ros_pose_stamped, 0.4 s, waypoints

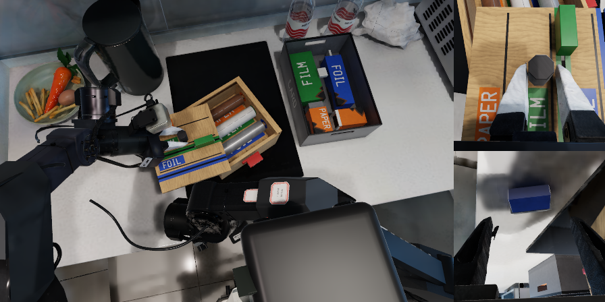R 221 -5 57, 17 -32 -93, 96 28 8, 62. L 396 87 145, 7 -78 -62, -100 -9 1, 20. Camera 162 40 743, 29 -7 -96, -24 -97 0
right_pose: {position: {x: 0.2209, y: -0.0052, z: 0.0566}, orientation: {x: 0.597, y: 0.781, z: -0.076, w: 0.166}}
right_gripper: {position: 0.0620}
left_pose: {position: {x: 0.3961, y: 0.0873, z: 0.1454}, orientation: {x: 0.667, y: -0.604, z: 0.320, w: 0.297}}
left_gripper: {position: 0.0198}

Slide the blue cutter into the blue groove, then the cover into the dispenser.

right_pose: {position: {x: 0.2197, y: -0.0046, z: 0.0436}, orientation: {x: 0.562, y: 0.805, z: -0.110, w: 0.159}}
right_gripper: {position: 0.0623}
left_pose: {position: {x: 0.3959, y: 0.0870, z: 0.1454}, orientation: {x: 0.667, y: -0.604, z: 0.320, w: 0.297}}
left_gripper: {position: 0.0000}
